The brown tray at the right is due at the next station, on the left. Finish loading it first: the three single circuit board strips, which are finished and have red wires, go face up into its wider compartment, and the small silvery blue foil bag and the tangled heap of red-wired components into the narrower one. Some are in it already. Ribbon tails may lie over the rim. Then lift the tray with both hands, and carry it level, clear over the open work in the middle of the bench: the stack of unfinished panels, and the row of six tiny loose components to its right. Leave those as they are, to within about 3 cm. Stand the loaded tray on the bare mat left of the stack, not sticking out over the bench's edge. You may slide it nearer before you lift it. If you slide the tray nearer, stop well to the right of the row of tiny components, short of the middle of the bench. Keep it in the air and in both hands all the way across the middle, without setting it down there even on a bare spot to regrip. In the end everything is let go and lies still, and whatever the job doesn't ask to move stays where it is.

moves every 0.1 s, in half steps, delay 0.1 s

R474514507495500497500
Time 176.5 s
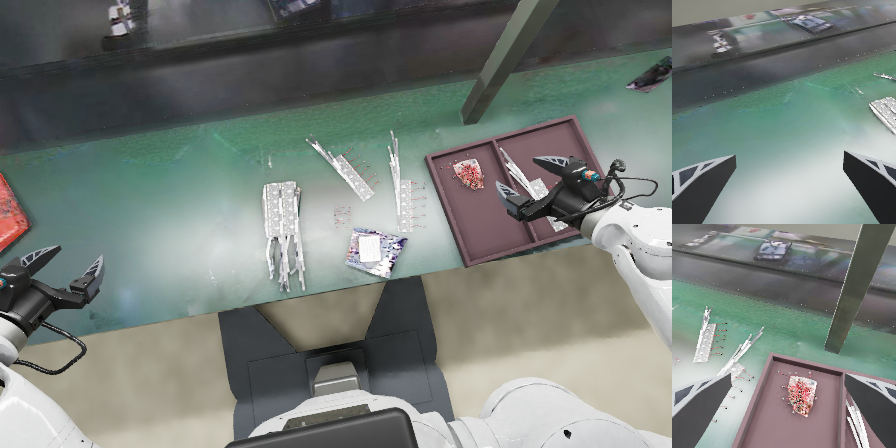C575 R585682325457558569585501553089e619615208 L383682289517560578597501478090e426670188

R449530512489498494500
R430534512487494493500
R451524509491496494500
R449522508491496494492
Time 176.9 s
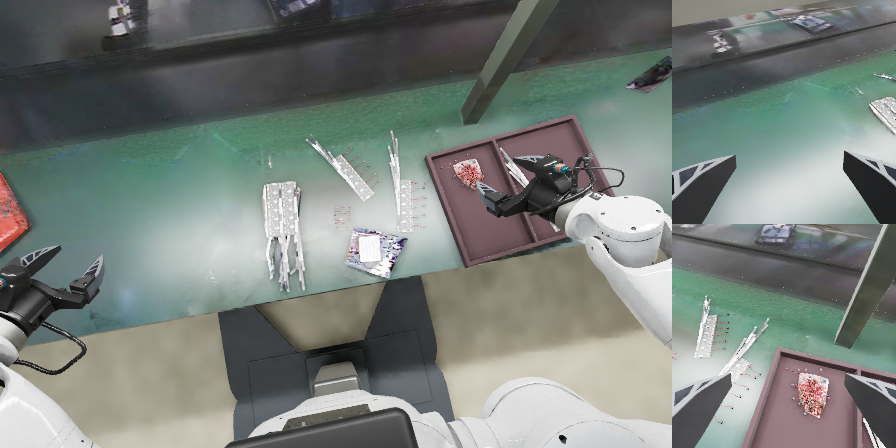C575 R576687328459565565585500553089e620614216 L383682289517560578597501478090e426670188

R442530513489498492492
R430534514487496491495
R452524507491496494500
R452524507491496494495
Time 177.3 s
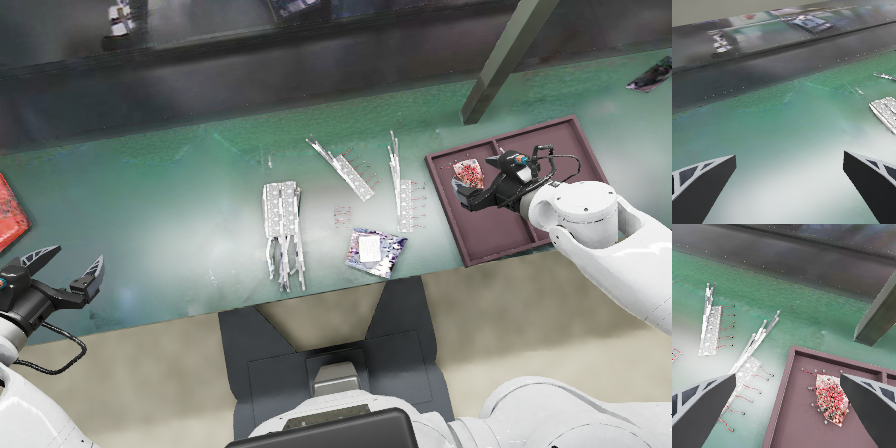C575 R565693330462572559584499554082e621611231 L383682289517560578597501478090e426670188

R445532511487498493495
R434534513487494491500
R457526510491496492500
R456528507491496494495
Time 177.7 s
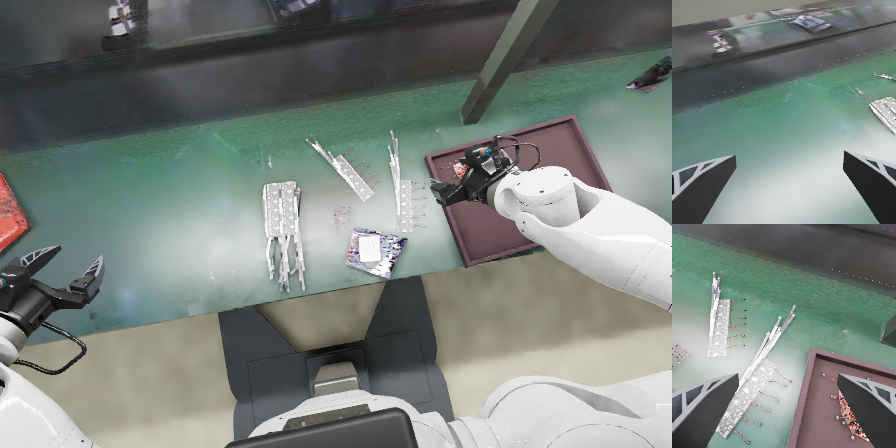C575 R554699333465578553583500555077e617607248 L383682289517560578597501478090e426670188

R447534512487498491495
R436536514488496489500
R455524511493496495500
R455524511491496494494
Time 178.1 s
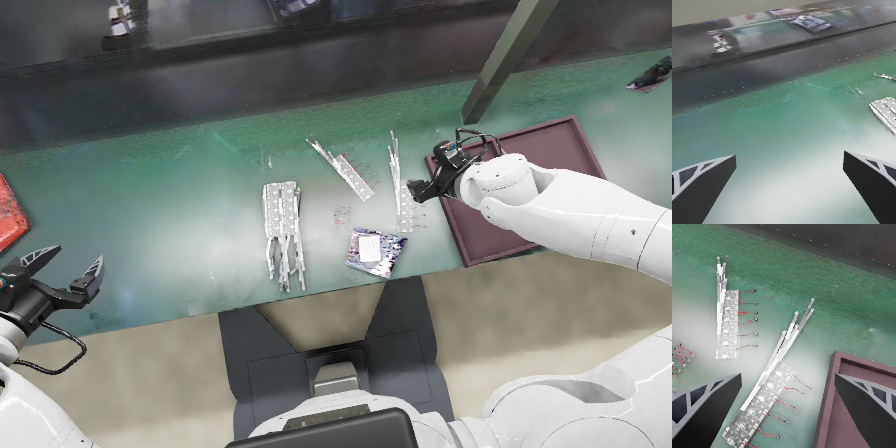C575 R545705335469583547583500556073e611605262 L383682289517560578597501478090e426670188

R448530514487498491494
R436532516489496492500
R455524511493498495500
R455524511491498492495
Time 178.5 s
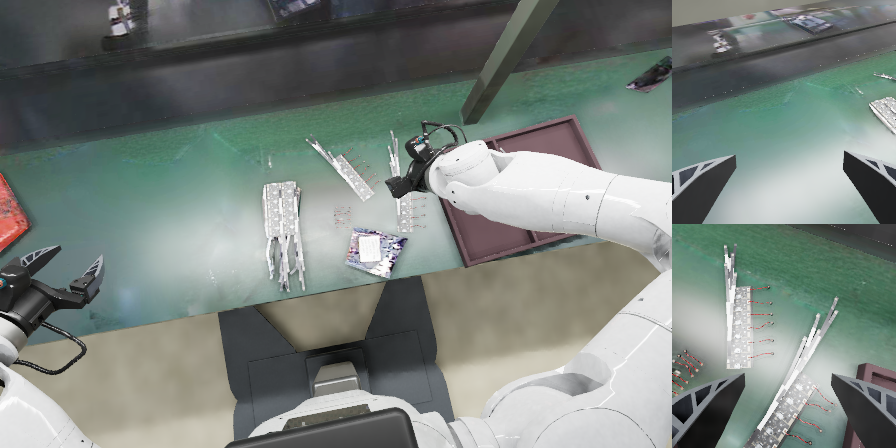C575 R534712337473588539582500557068e599605276 L383682289517560578597501478090e426670188

R446530516489498492495
R433532517489496492500
R457524512491498494500
R457528512491498494494
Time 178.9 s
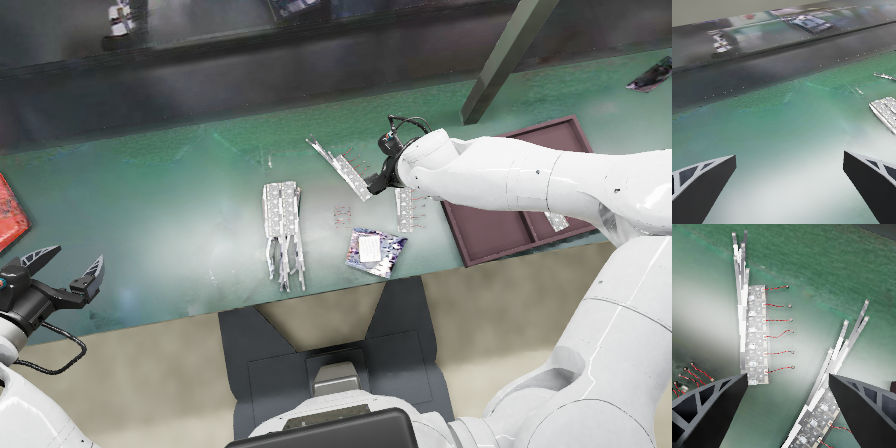C575 R523717340477592532582500558064e587608286 L383682289517560578597501478090e426670188

R454538513487498491494
R447538512489496492500
R459530512493498495500
R475530505
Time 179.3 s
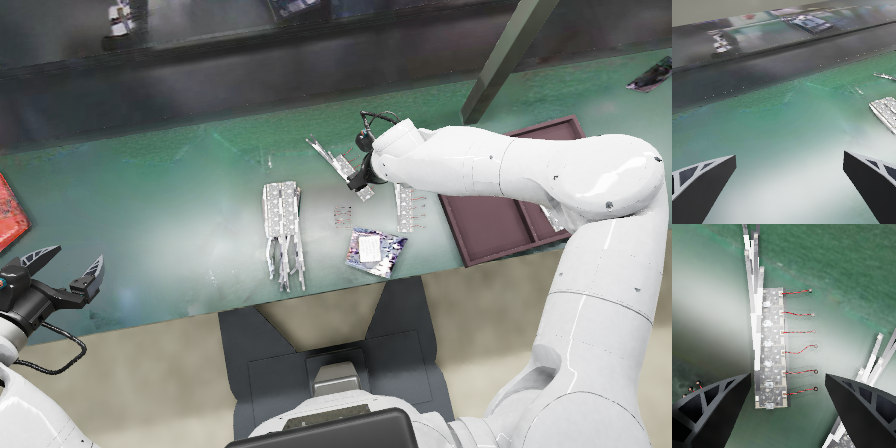C575 R515725342482595524581500559059e576612291 L383682289517560578597501478090e426670188

R487530504
R494528501
R493522503
R493518503
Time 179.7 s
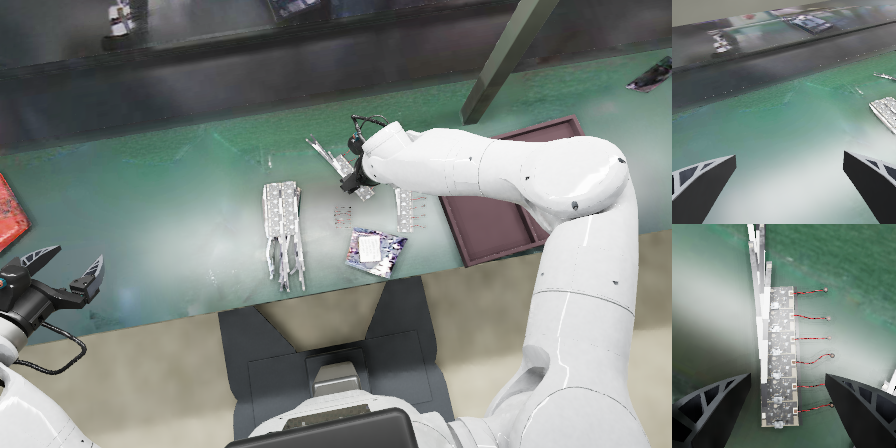C575 R513730343482596524581500559059e571615292 L383682289517560578597501478090e426670188

R496516501
R496512501
R496512501
R496512501
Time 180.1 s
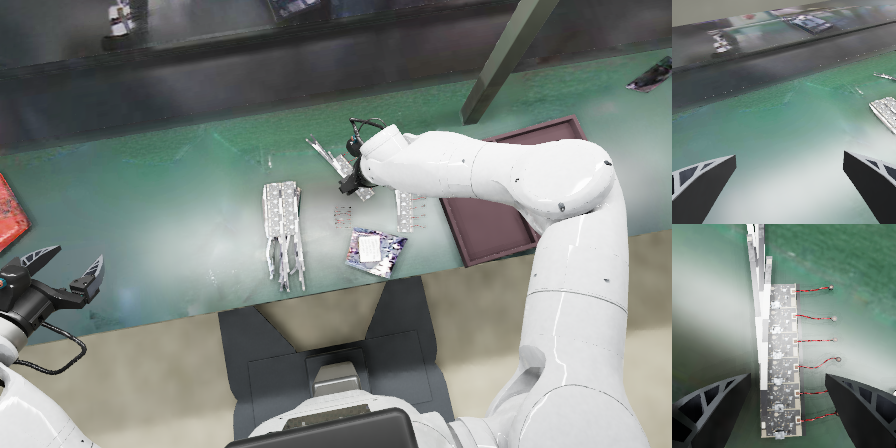C575 R513733343483596524581500559059e569618292 L383682289517560578597501478090e426670188

R496512501
R496508501
hold
hold
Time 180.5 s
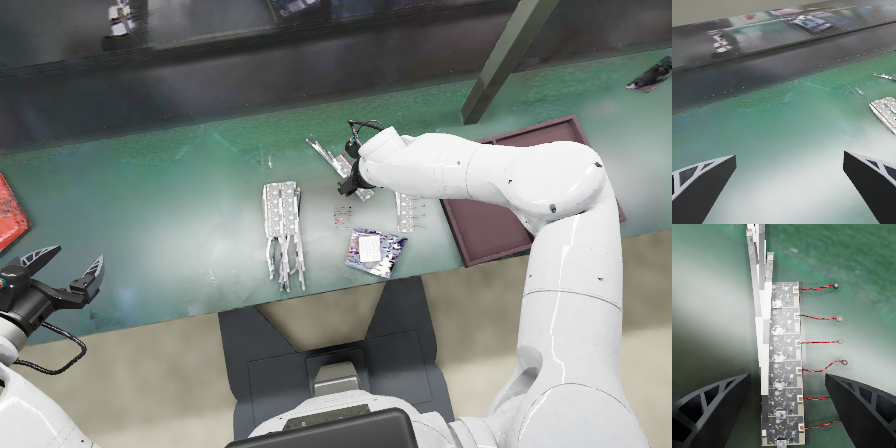C575 R512735343483596524581500559059e568619293 L383682289517560578597501478090e426670188

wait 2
R500510498
R502520498498498500500
R502518498
R504512501
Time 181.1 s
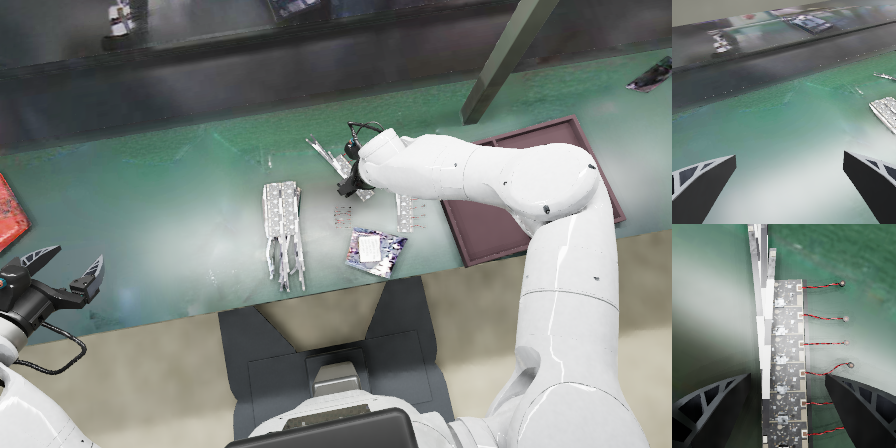C575 R512737343482596523580501559059e567620293 L383682289517560578597501478090e426670188

R502508498
R502506498
R502504498500500498460
R502504498500500498460
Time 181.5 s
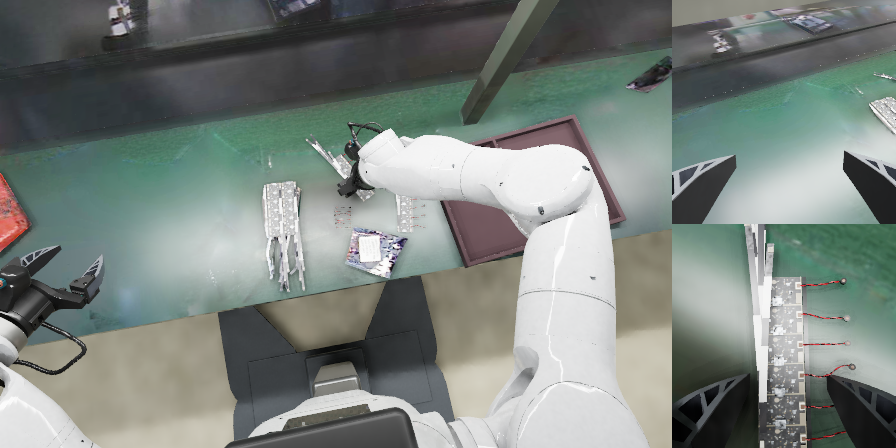C575 R512738343482596523580500559044e567621293 L383682289517560578597501478090e426670188

R503504496500500500460
R503504496500500500464
R505504495498500500464
R505504495498500498464
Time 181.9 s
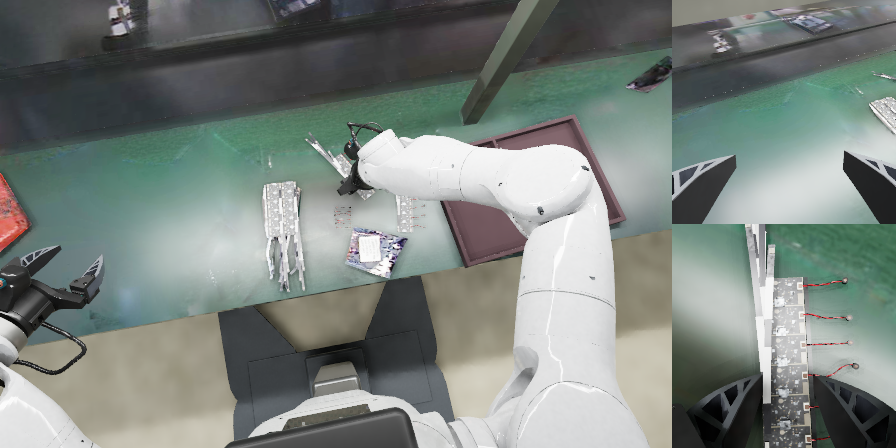C575 R511738344482595524580500559037e567620293 L383682289517560578597501478090e426670188

R505484497
R505464497
R500438500
R500424500
R498452502
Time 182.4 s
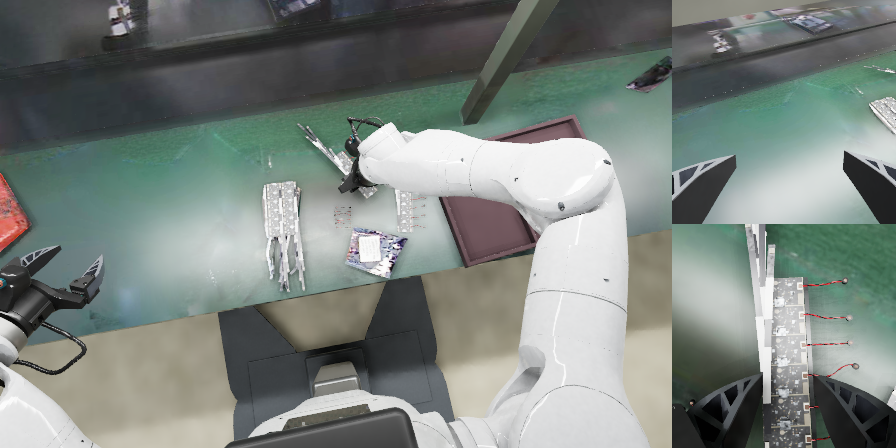C575 R512730343484596523580499560037e569617293 L383682289517560578597501478090e426670188

R500486502
R503500496
R503500496
hold
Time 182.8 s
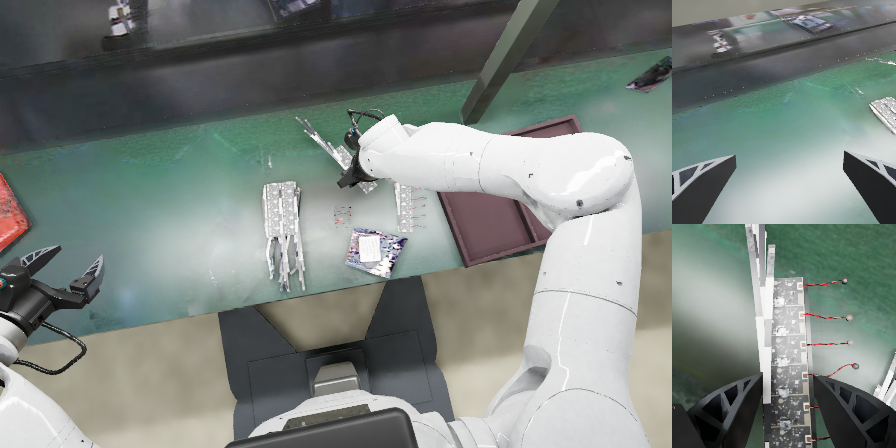C575 R512725343483596524580500560037e573613292 L383682289517560578597501478090e426670188

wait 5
R530500492
R558500485502502498490
R573502484502504498490
R543500488
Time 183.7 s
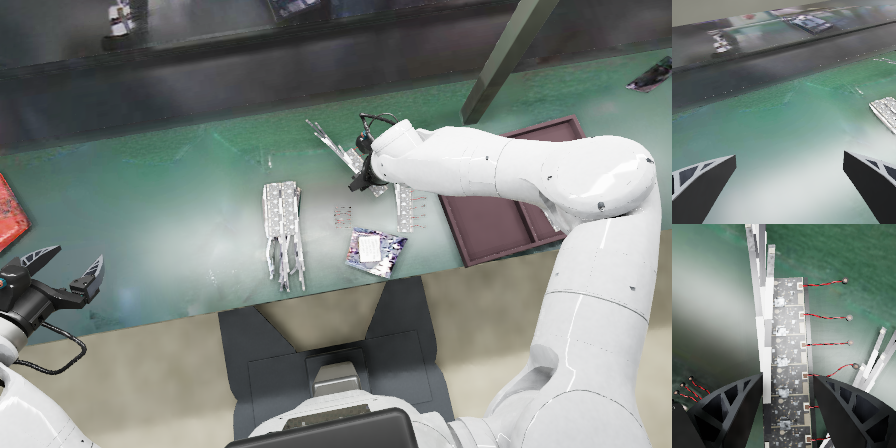C575 R521726340484596524581499559037e578612290 L383682289517560578597501478090e426670188

R543498488500504500490
R556496485502504498490
R573500484
R543500488
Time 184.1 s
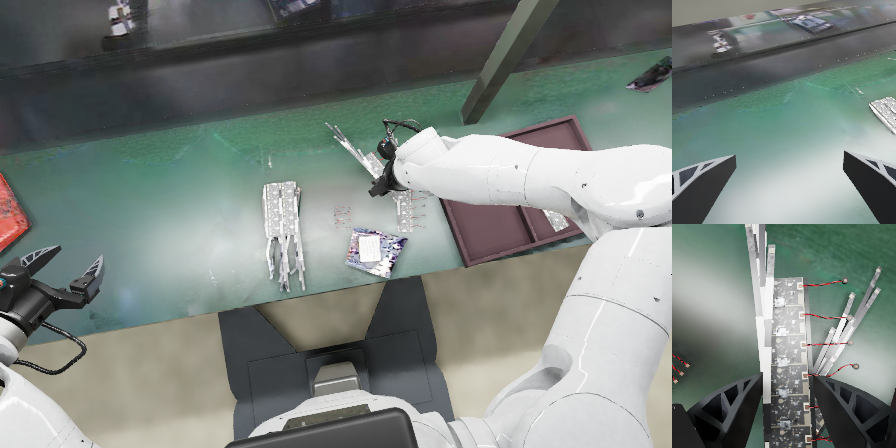C575 R533726337486596525582497557037e586610286 L383682289517560578597501478090e426670188

R543500490500504500490
R556498487500504498490
R573500484
R543498488
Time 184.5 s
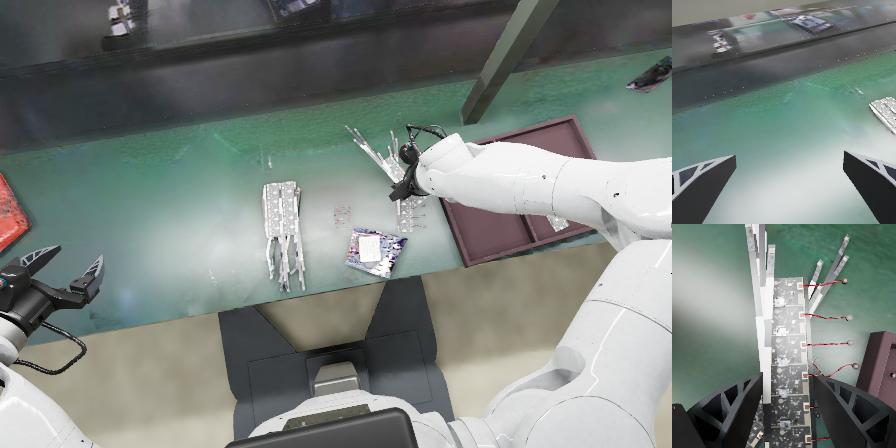C575 R544726335487596525583496555037e594609281 L383682289517560578597501478090e426670188

R545498489502504498490
R556498485
R573502482500504498490
R545500491
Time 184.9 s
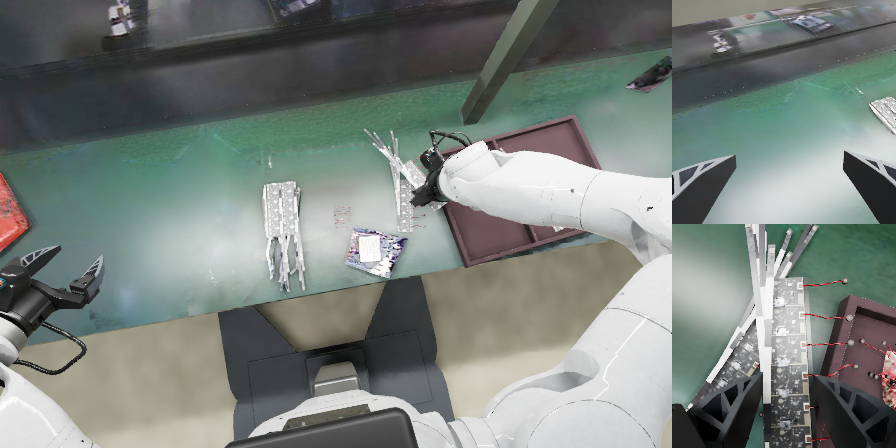C575 R553725332489596526584495554037e600608276 L383682289517560578597501478090e426670188

R542498492502504498490
R557498489
R572500486500506498490
R546500493
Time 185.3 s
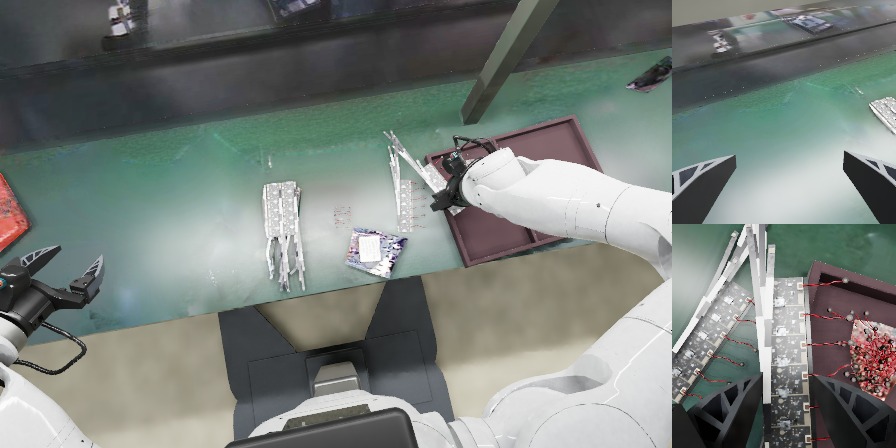C575 R565725330490596527585494552037e605607270 L383682289517560578597501478090e426670188

R544498495
R561498492502502498490
R577500491503506496490
R546500493
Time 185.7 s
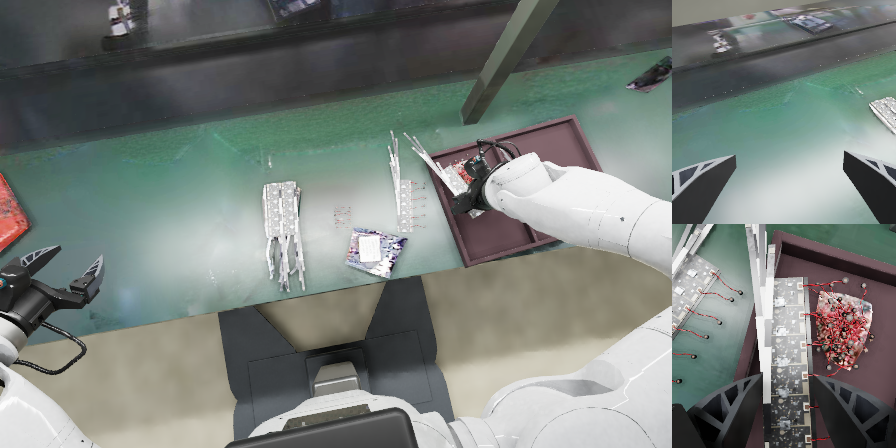C575 R578725327492596528586492550037e610607263 L383682289517560578597501478090e426670188

R547498497
R562498498500504498490
R580500496501508496490
R547500497
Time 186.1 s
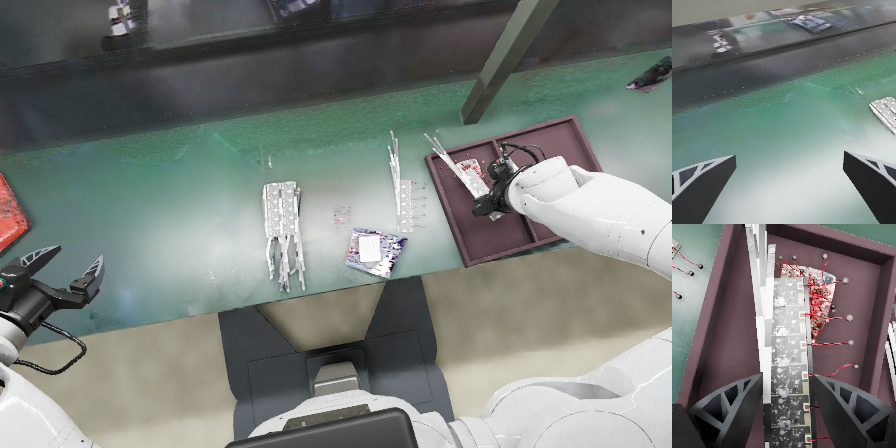C575 R587725327494596529587491548037e613607258 L383682289517560578597501478090e426670188

R549500500
R561498500502502498490
R580498500503506496490
R549500500
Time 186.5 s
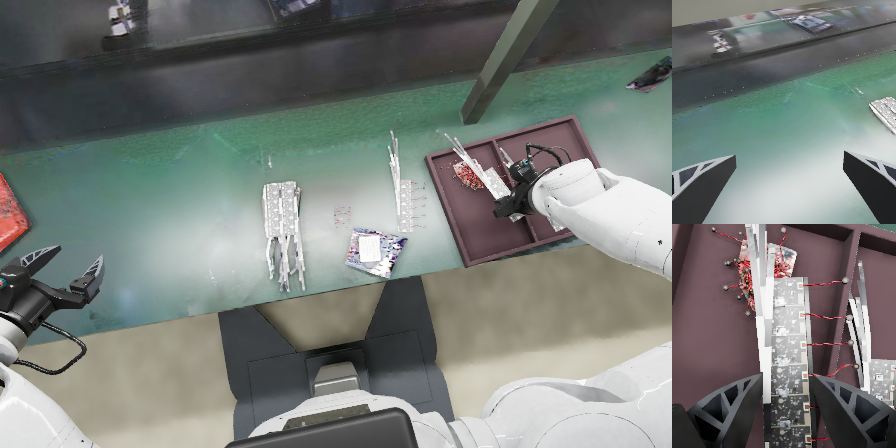C575 R599725326495595529588490546037e615607254 L383682289517560578597501478090e426670188

R552500504503504496490
R562498504
R577500503501506496490
R552498504
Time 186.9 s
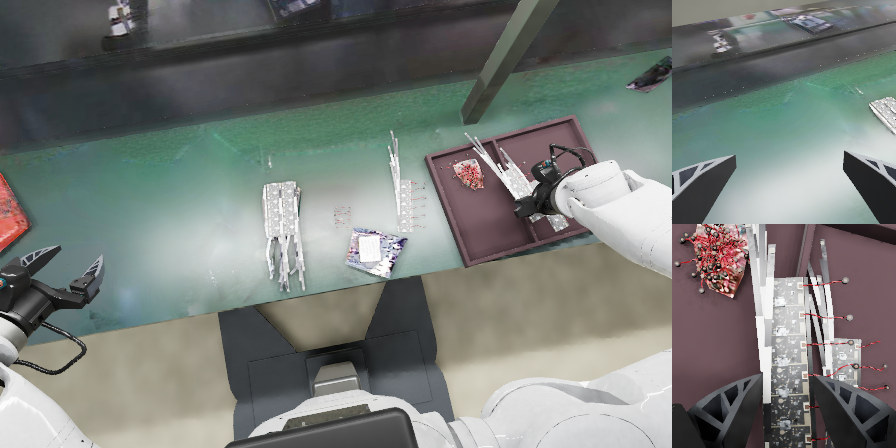C575 R611725326497595530589488544037e616608251 L383682289517560578597501478090e426670188

R550500504
R564500505502502498490
R580500506503506496490
R550500504
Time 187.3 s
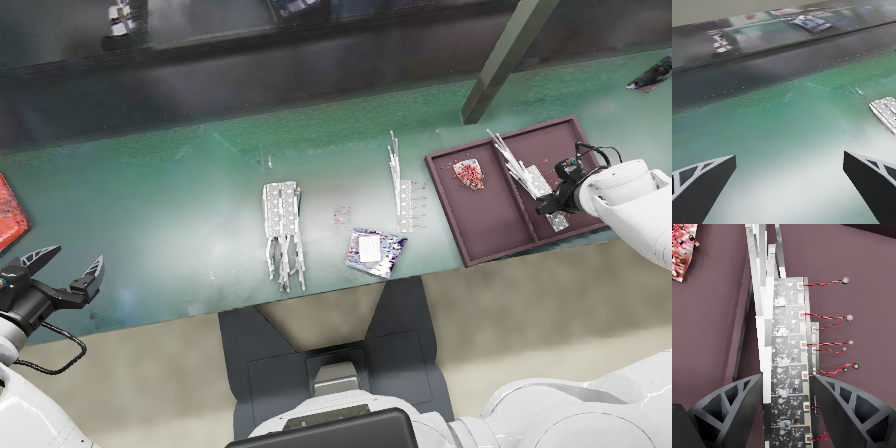C575 R623725327499595532590487541037e616608252 L383682289517560578597501478090e426670188

R550500504501502496490
R560500508501502496490
R576498507501506496490
R550498504
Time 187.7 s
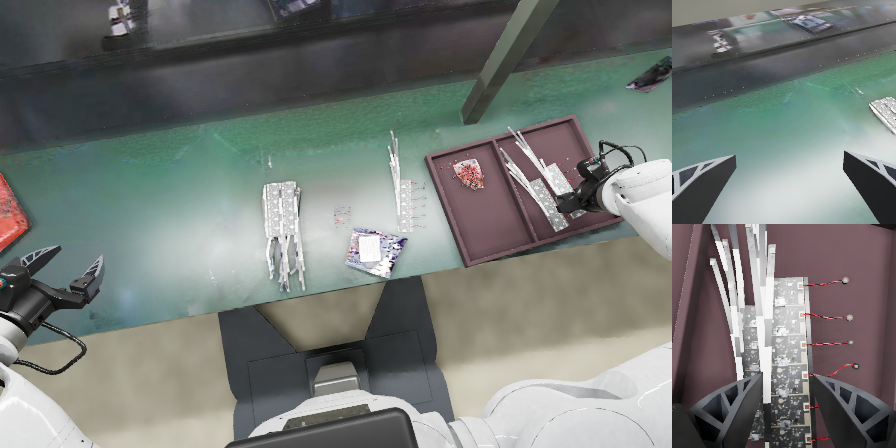C575 R634725328501595532591486539037e615609254 L383682289517560578597501478090e426670188

R550504504501502496490
R558510507500502498490
R566510505501504496490
R550508504
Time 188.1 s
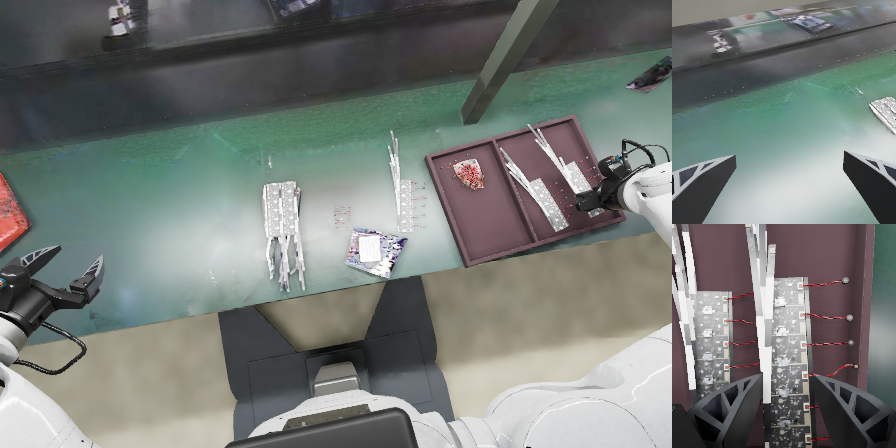C575 R647726329503594533592484536037e612612259 L383682289517560578597501478090e426670188

R528518504
R515526505
R510526502
R507520504
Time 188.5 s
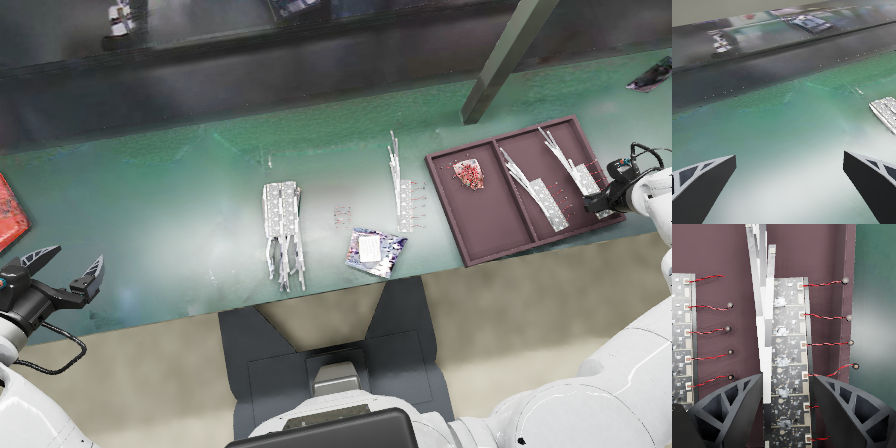C575 R652730329504594533592484535037e609617263 L383682289517560578597501478090e426670188

R505516503
R503512505
R504510503
R503510505
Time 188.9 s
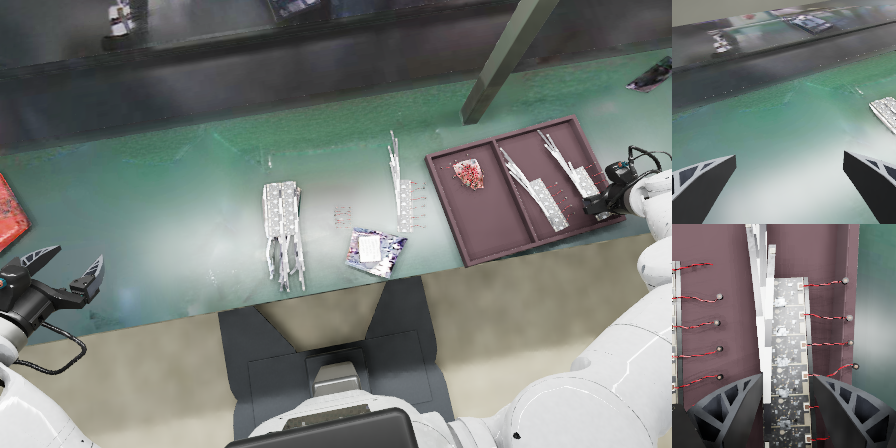C575 R653734329504594533592483535037e606623265 L383682289517560578597501478090e426670188

R501512504
R501512504
R500506502500500498514
R500502502500500498511
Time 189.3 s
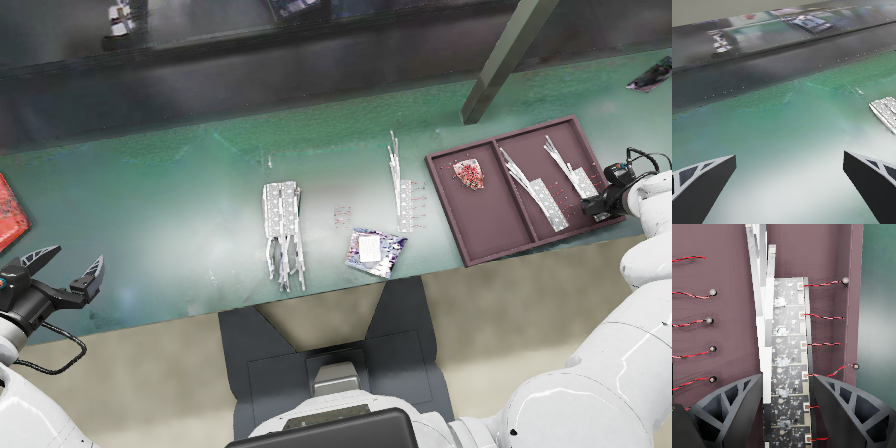C575 R654736329505594533592483535038e605626266 L383682289517560578597501478090e426670188

R498500502500500500508
hold
hold
hold
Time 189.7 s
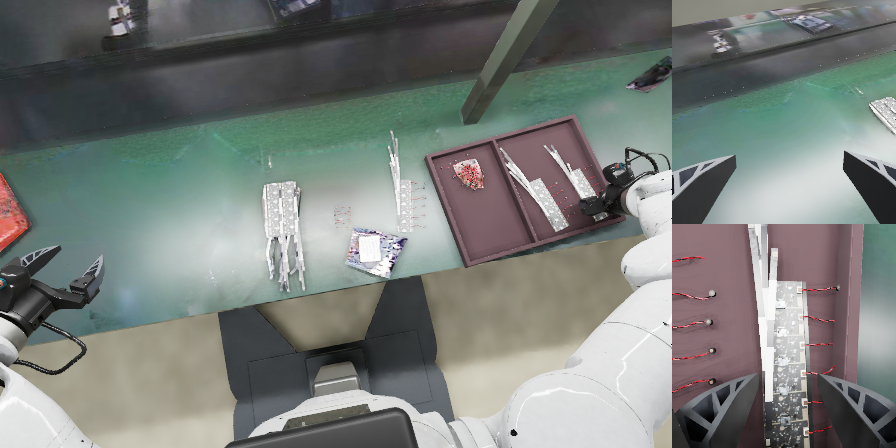C575 R654736329505594533592483535046e606624265 L383682289517560578597501478090e426670188

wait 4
R484458501
R469416500
R443434501503506507500
R425474497502510509500
R417490496500508508500
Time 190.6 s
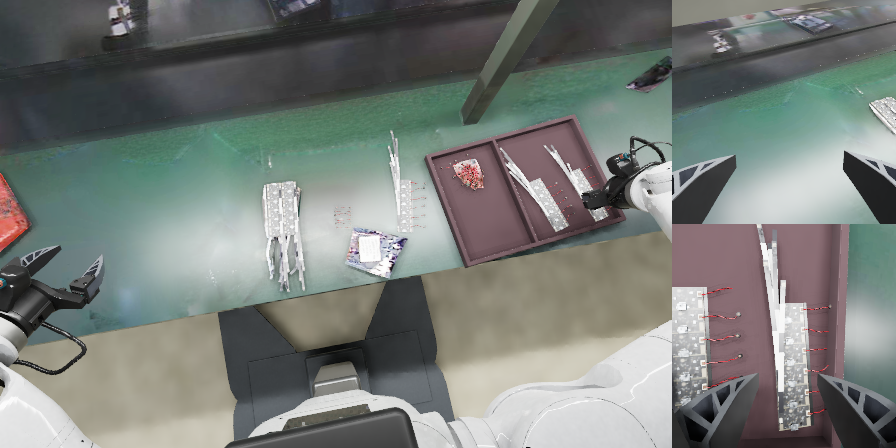C575 R647724329507594532593482533046e613611258 L383682289517560578597501478090e426670188

R447494500501504506500
R447496502501502504500
R437498498501506504500
R419500498501506506500
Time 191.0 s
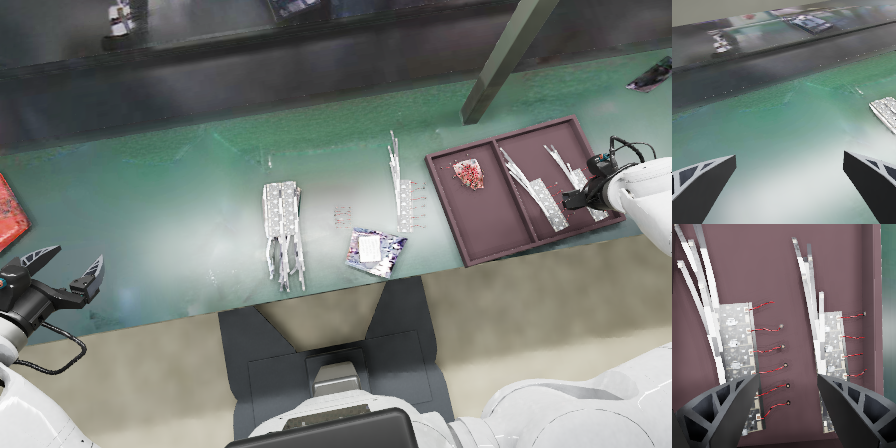C575 R633724328505595532595485528046e616608253 L383682289517560578597501478090e426670188

R445500499501504504500
R445498501501504504500
R437498498501506504500
R419498498501506506500
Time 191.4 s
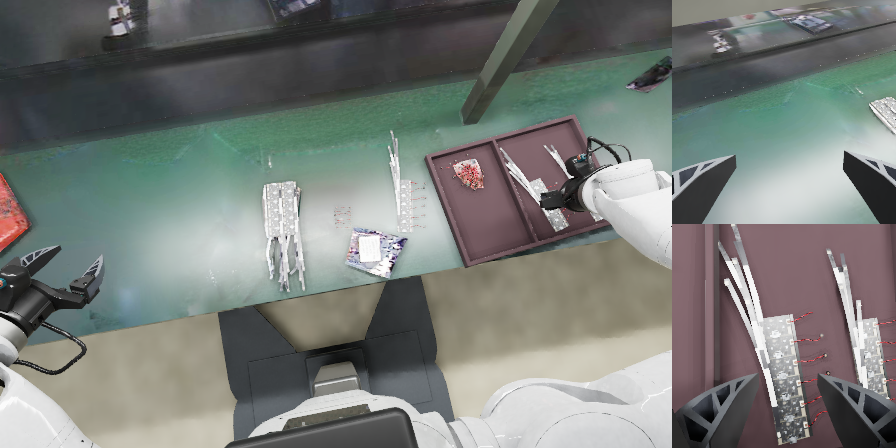C575 R621724327505595532596487524046e617608251 L383682289517560578597501478090e426670188

R447500498
R447500500499502504505
R435500499499506504505
R419498498499506504500
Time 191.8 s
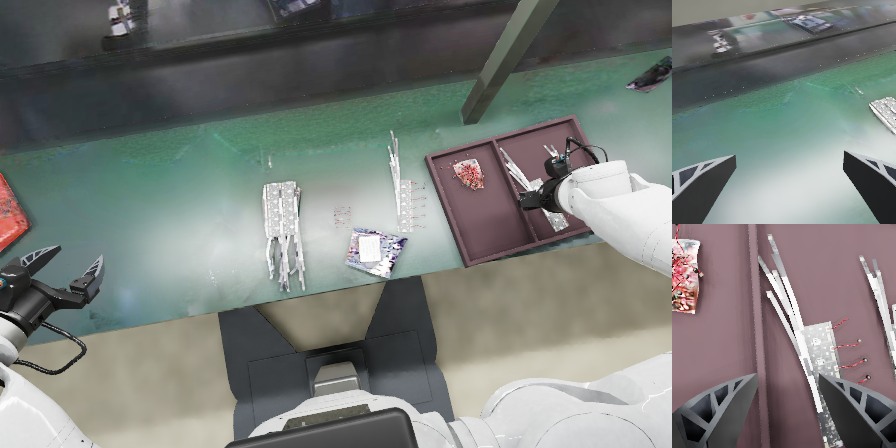C575 R609724327504595531598489519050e616608251 L383682289517560578597501478090e426670188

R445500497
R445500497499502504500
R435500497501506504500
R421500498501504504500
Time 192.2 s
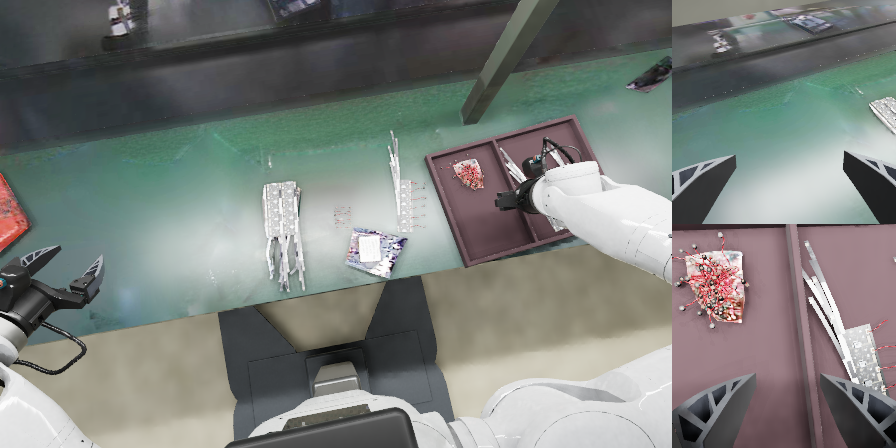C575 R597724326504595531598491515051e615608254 L383682289517560578597501478090e426670188

R445500497
R445500497499504504500
R435500497499508504500
R421498498499504504500
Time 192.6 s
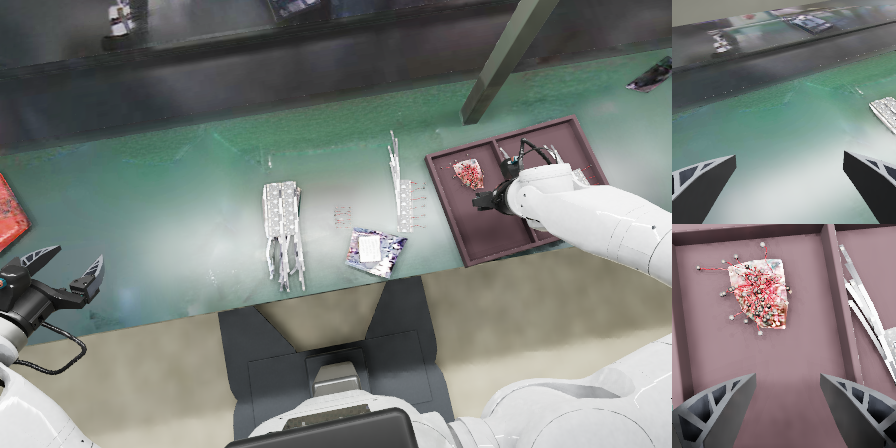C575 R585724325504595530599493511051e613608258 L383682289517560578597501478090e426670188

R445498499
R445500497501502504500
R436502495501508504500
R422500494499506504500
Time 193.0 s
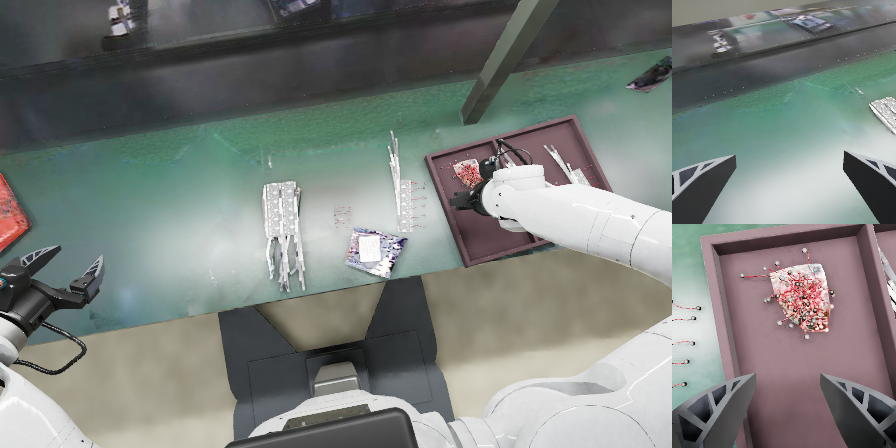C575 R575724325503595530600494507051e611608263 L383682289517560578597501478090e426670188

R445500497
R445500499499502504506
R435500497499506504506
R421498496501506504500
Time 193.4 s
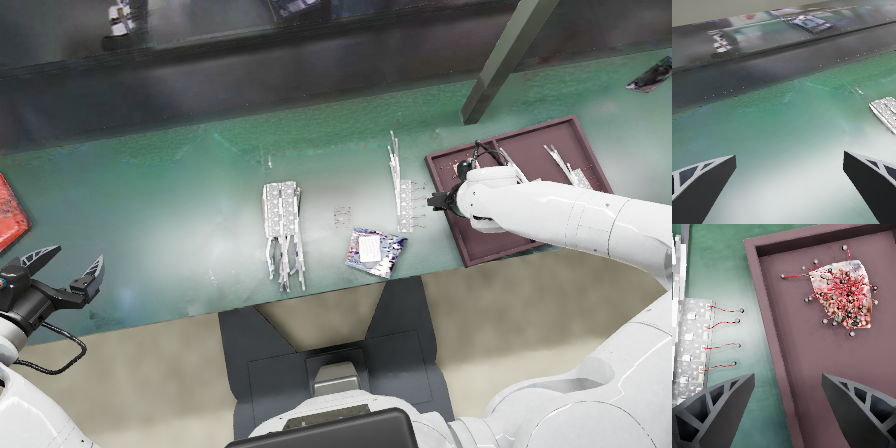C575 R563724324503595530600496503054e606609269 L383682289517560578597501478090e426670188

R446500495
R448506496499502504500
R439512498499508504500
R435514497499506504500
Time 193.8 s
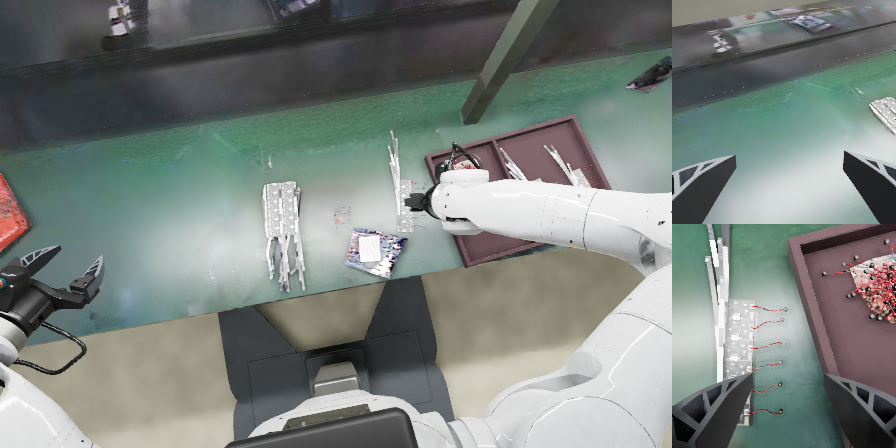C575 R551725323502596530600498499056e601610274 L383682289517560578597501478090e426670188

R451510498
R471520500500502502500
R484526501
R490528498
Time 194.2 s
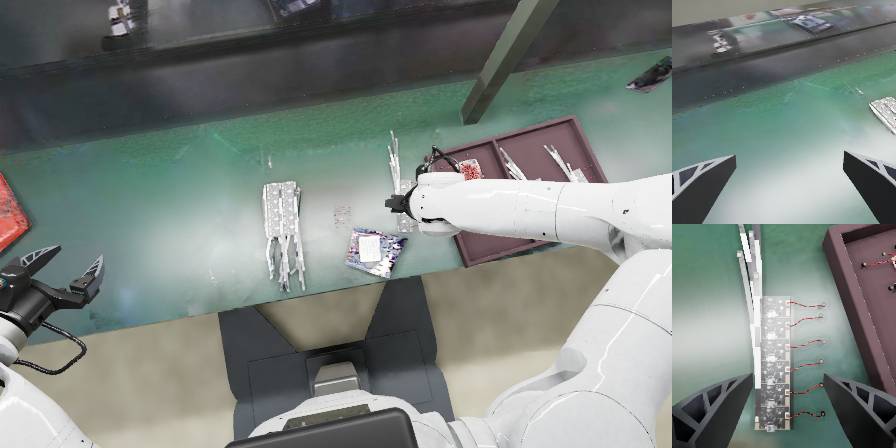C575 R543729323501596529600500497056e595613280 L383682289517560578597501478090e426670188

R492522500
R494516501
R493512503
R493512503
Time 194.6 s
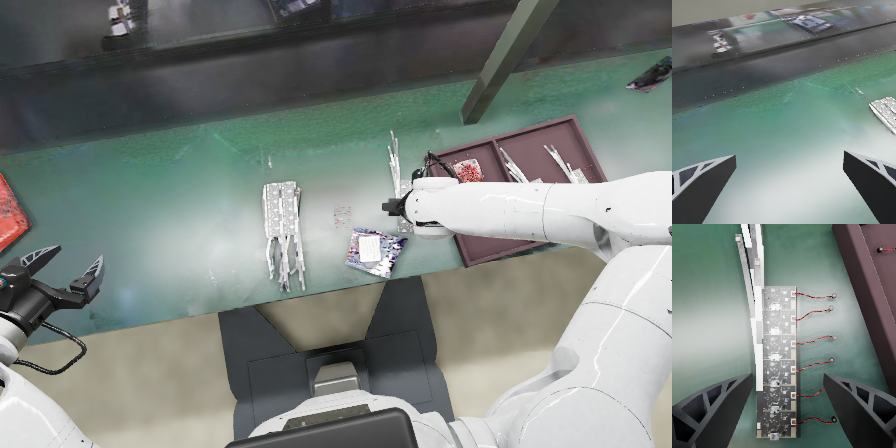C575 R541733323501596529600500497056e593616281 L383682289517560578597501478090e426670188

R494512501
R494512501
R494510501
R495506503
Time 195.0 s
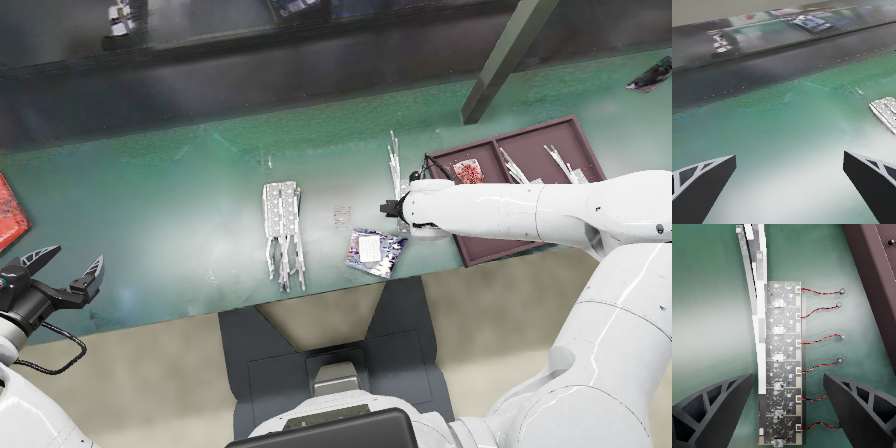C575 R541735323501596529600500497056e591617282 L383682289517560578597501478090e426670188

R497502504
hold
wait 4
R498506498500498500500
R497512493500494500500
